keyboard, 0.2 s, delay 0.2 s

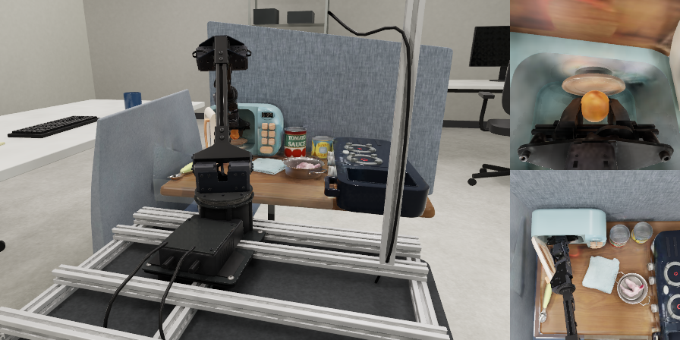R -64 229 1135, 4 62 79, -100 1 5, 28. Camera 293, 0 30 96, 100 1 0

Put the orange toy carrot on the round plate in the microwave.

> w1 z14
